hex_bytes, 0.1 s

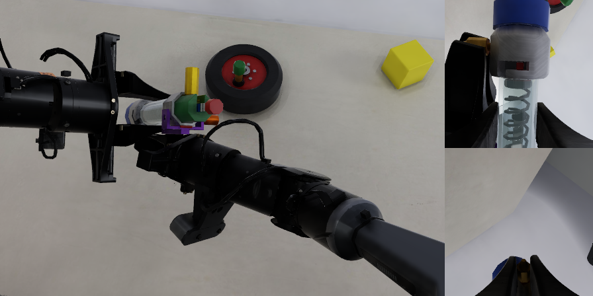R -97 511 289, -81 33 49, -55 -73 -41, 11. L -78 452 300, 75 59 30, 3 -49 87, 30. Camera 722, 0 87 49, 100 0 0

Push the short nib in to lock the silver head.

7DD8028017FA7F27EFFFF80380A802800800800FFF
